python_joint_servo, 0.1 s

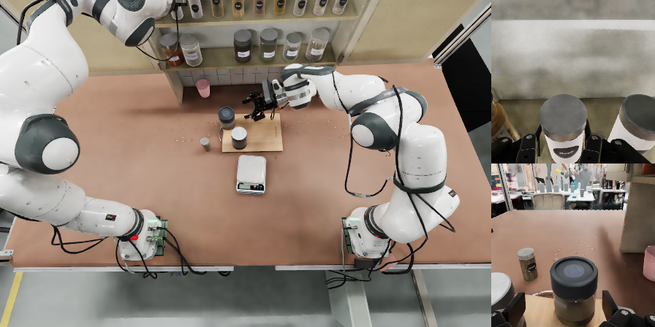R joints 29 43 3 -93 93 124 -133, 547 39 151, -10 93 -34, 99 10 0, 84. L joints -10 7 -12 -97 40 153 -47, 749 288 542, 83 -2 -55, -2 -100 0, 43. Camera -92 24 1048, 36 1 -93, -1 -100 -1
right.servo_j([0.514, 0.759, 0.054, -1.624, 1.623, 2.161, -2.319])
right.gripper.move(0.084)
left.servo_j([-0.170, 0.130, -0.201, -1.689, 0.700, 2.668, -0.828])
left.gripper.move(0.043)

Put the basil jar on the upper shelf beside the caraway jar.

right.servo_j([0.506, 0.818, 0.068, -1.559, 1.648, 2.153, -2.332])
right.gripper.move(0.085)
left.servo_j([-0.168, 0.130, -0.204, -1.689, 0.700, 2.670, -0.829])
left.gripper.move(0.023)
